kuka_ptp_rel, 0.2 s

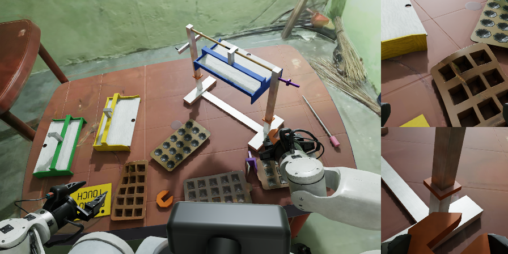R joints -34 -27 0 -130 82 10 -61, 435 -138 122, 83 11 -55, 21 -97 11, 54. L joints 131 -75 -151 -121 -9 30 -71, 248 415 125, 75 -29 -59, -36 -93 1, 82. Camera -4 -11 851, 54 17 -82, 9 -99 -14

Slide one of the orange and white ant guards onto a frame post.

R: PTP_REL {A1 0.15, A2 -0.38, A3 -0.10, A4 0.35, A5 0.13, A6 -0.10, A7 -0.13}
R: GRIP(13.6)
